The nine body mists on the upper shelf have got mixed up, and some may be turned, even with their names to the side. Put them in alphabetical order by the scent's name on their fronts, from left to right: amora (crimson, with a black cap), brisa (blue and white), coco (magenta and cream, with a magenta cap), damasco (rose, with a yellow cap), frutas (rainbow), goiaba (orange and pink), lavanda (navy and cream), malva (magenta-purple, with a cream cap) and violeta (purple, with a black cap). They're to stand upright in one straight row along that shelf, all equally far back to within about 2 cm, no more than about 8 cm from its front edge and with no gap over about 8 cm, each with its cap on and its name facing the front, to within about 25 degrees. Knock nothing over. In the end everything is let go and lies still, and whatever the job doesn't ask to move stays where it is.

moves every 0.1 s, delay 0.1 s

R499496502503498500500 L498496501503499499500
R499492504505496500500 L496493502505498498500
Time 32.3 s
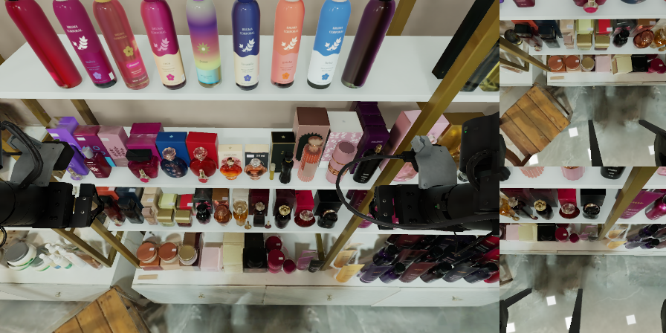C553 R567602304501589545600498502098 L420601304500588547600500501098

R497482512513492500500 L491482508513502498500
R493471518520489501500 L487471515521506498500
R491460524528486503493 L485460523528512498494
R489452527533483504493 L486453529533516498494
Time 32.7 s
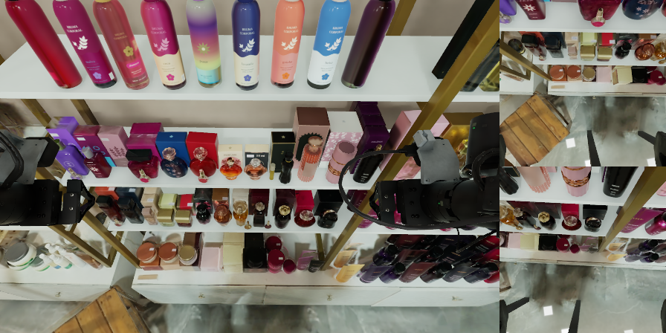C553 R566597308497582557600498508095 L414596307501581558600498502096

R487449530535481506493 L488449534535519497494
R485448533535480507500 L489445537537521497500
R484447534536479508495 L490443539538522497495
R483445533536479509500 L490441540539522496500
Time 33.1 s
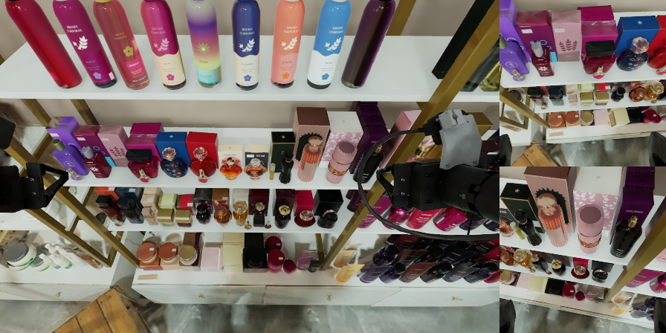C553 R565585317483561578598500521087 L407586315512561579599494489089

R483442532537479510495 L490438540540522496495
R482439531537479511500 L491436539540522495500
R483439531536479513494 L490437538539521493500
R485439531535479515500 L489439536538521491500
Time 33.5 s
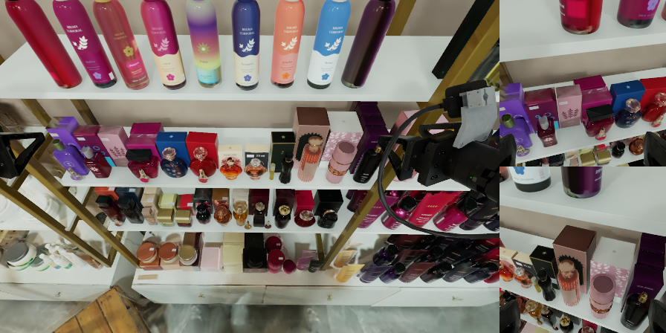C553 R563573326467534588594500535082 L401574326526533591596494474084

R487442528533480516495 L489442533535520490495
R488444524531482515500 L489442529533518491495
R489451515525485512500 L494449521527515494500
R490458508520488508500 L498456513521512497500
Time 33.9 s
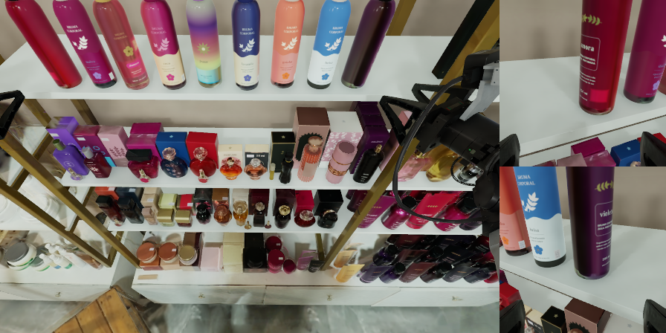C553 R561560337449500586586502551076 L394561341542497591590492458080

R491469500514492505500 L504467503515508499500
R492480497509495503500 L506475497510505501500
R494489496504496502500 L507480494507504502500
R496495498502498501500 L506486495504503502500
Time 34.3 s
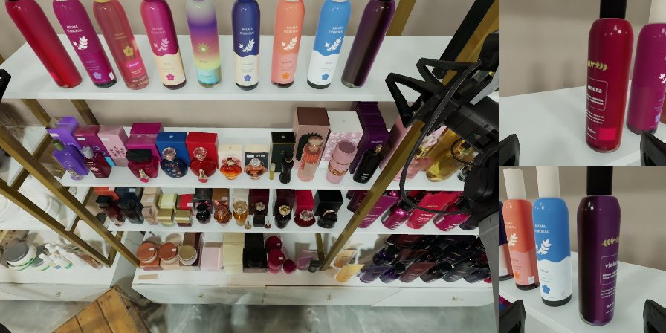C553 R560553338445488582583498556076 L394556343547487587588495452080

R497499499 L504490497502502501500
R498500500 L503493498
R498501500 L502493498
R498501500 L502495499
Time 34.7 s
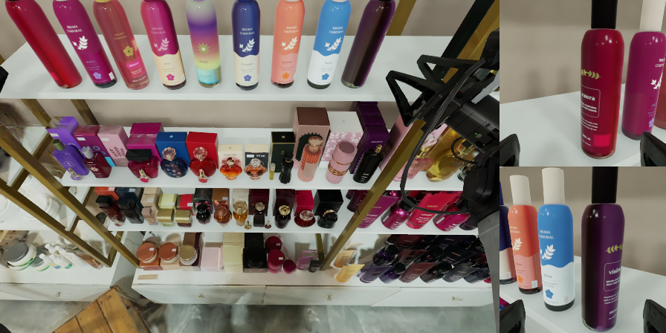C553 R560552337444487582583498556076 L394554342548486586587496451080

L501497499
hold
hold
hold
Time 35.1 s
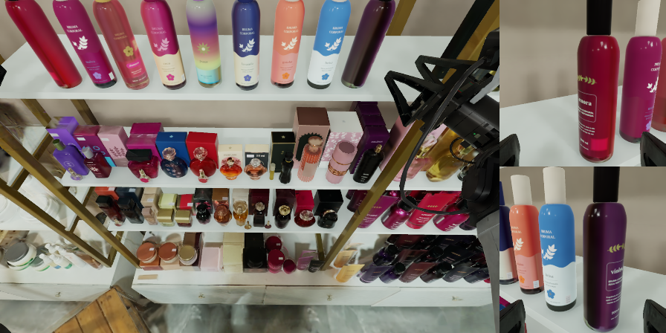C553 R559552337444487582582499557076 L395553342549485586587497450080

hold
R505499500499499500500 L504499501
R510498500 L509498501
R510496511500498500500 L522496512
R508492521 L534493523
R495489530 L536491533
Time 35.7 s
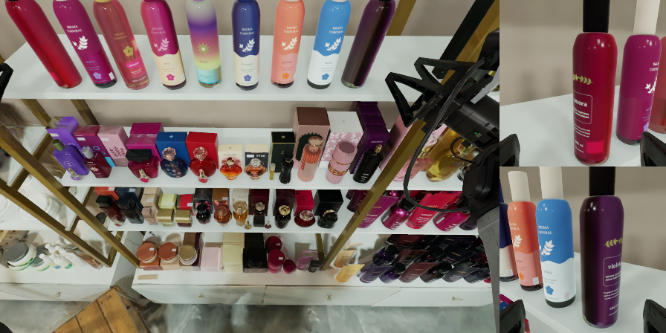C553 R561554341442488581581501559076 L401553345551486585585495448080

R484490532 L529494539501496501500
R475490534 L512503537500494500500
R476492537502502499500 L501512535498493499500
R485495533501505499500 L497515529497494499500
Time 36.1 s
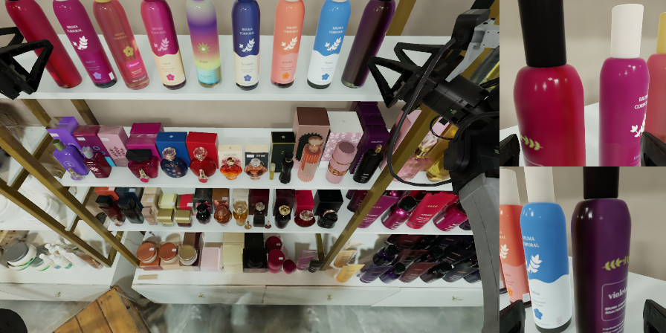C553 R552552351438487577578500563076 L412550355553485583584497446080

R492499529501506499500 L499511523499495500500
R497500522500506499500 L502508516500496501500
R498498518502505499500 L503508513500496501500
R498499515502505499500 L500506509500496501489
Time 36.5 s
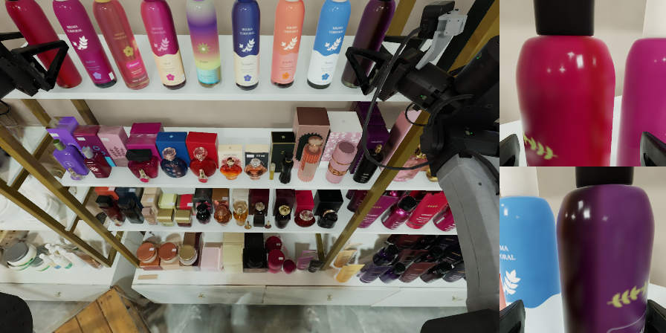C553 R548554358439488578579501562076 L413553360551486585585496448080

R499501513502504499500 L497505507500497501489
R501499509503504499491 L496506506500497501486
R504496506503504499491 L496506506500497500492
R504495504503503498488 L497505505500497500488
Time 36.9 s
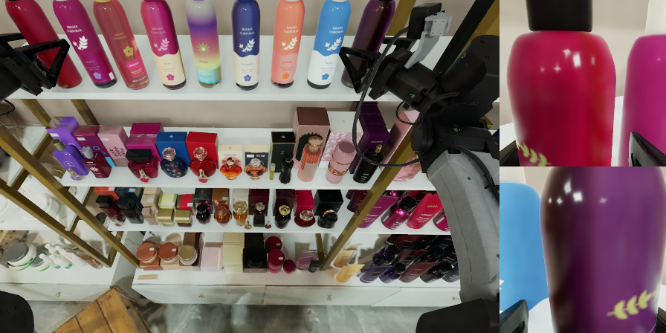C553 R547555360440489579579502561067 L413553361550486585586496449061

R504495504503503498493 L497504504500498500492
R504495503503503498489 L498505504500498501485
R503495503503502498492 L499505503500499501489
R502495502503501499485 L500504502500500500487
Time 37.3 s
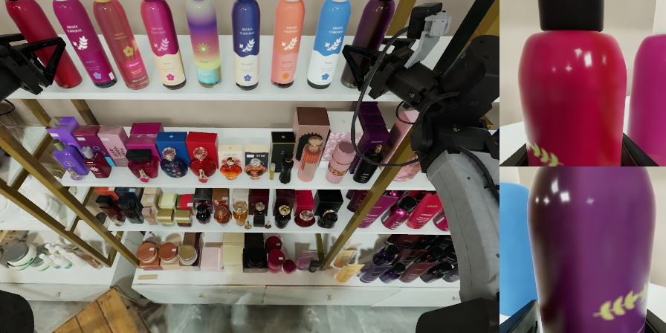C553 R547555361441488580580501559053 L412553361548485586587497451046

R501495501502501499489 L501504502499500500490
R501495499502500499487 L499495502499498500490
R501496499501500499489 L498487502499496500491
R501490499501503500490 L493487501499490500490
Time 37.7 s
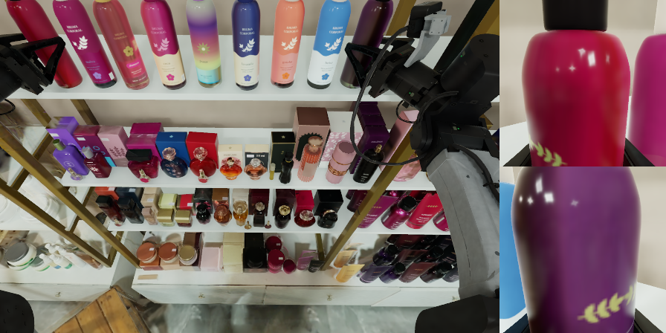C553 R548555362441488580581501559045 L412553362548486587587497451045

R501485498501505500490 L489487499500484500490
R502485498502513500490 L485487496501477501490
R503486497503519500490 L481488493501472500490
R504487495503524499490 L478488491502469501490
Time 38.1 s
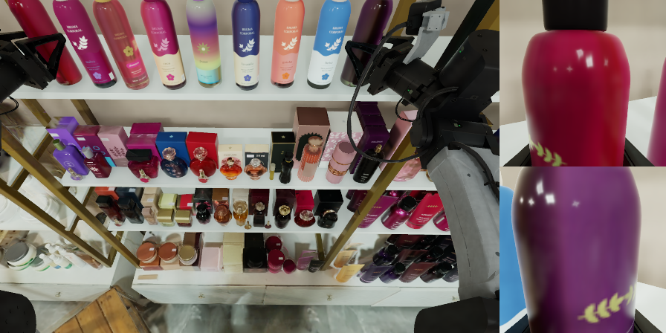C553 R547555364448490585585502553045 L410553364534488593594496466045

R508486490504527499490 L474488490502467501490
R510486489504530499490 L471488490502466501490
R513486489504531499490 L470488489502465501490
R515486490504532500490 L469488488502464501490
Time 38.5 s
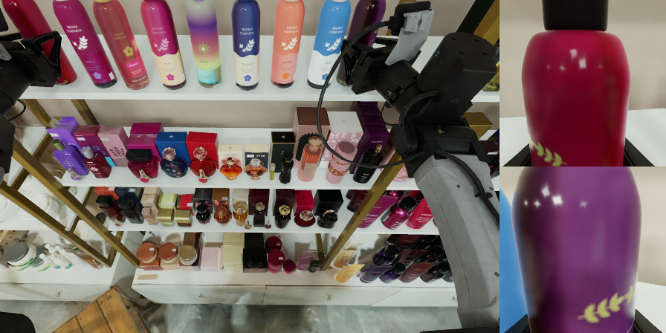C553 R546555364466492594594500534045 L407553364510488599599497490045

R517486489504532500490 L468489487502464501490
R519486488504532500490 L468489485502464501490
R519486487505531500490 L467489484501464501490
R518489487505526500490 L467489483501464501490
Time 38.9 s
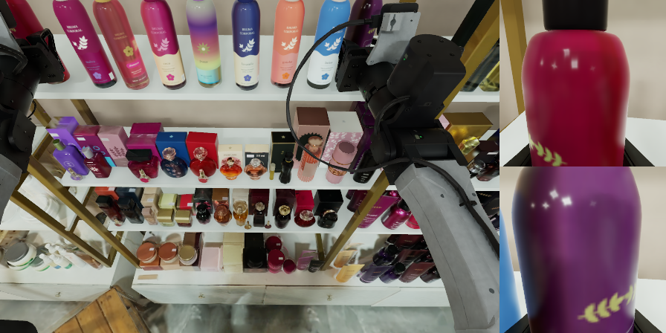C553 R547555365496492600600498504045 L401553365476489597597498523045

R516492486505520500490 L466489483501464501490
R515497487505514500490 L467489485501466501490
R513502488504509501490 L469489486502469501490
R511502489503506500490 L474495487502475501490
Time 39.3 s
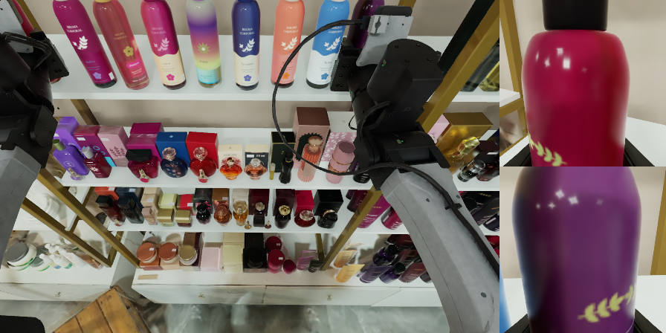C553 R548555364509489599600498491045 L396553364450489586586500550045

R509502491502504500490 L479502487502481501490
R507502493500503500490 L484506489502487501490
R506502493500503500490 L488511491501491501490
R505502493500503500505 L491511493499494500490
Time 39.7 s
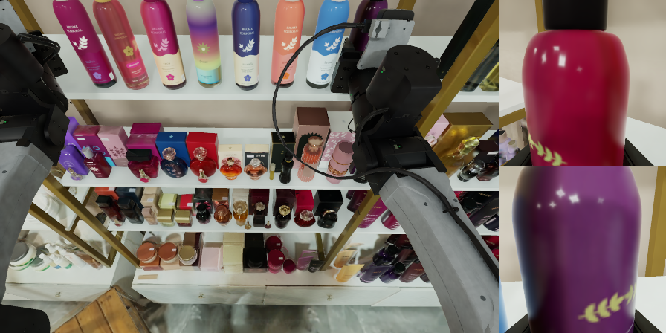C553 R549555364510488599599498489045 L393553362439484578579498562045

R505502493 L493511495497496500490
R505502494499502500514 L493511496495497500490
R503502496499501500505 L493511496495498500490
R500502498499500500511 L493511497494498500505
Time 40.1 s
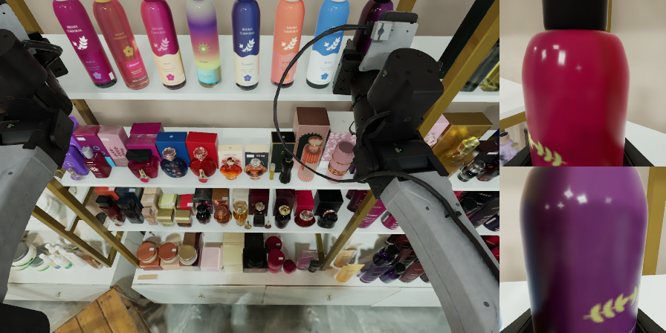C553 R550555362513487598599498486054 L393553361438483576578497563045

R499502500499499500507 L493511497494498499500
R499502501499499500506 L493511497494498499500
L494511497494498499500
L494510498495498499500
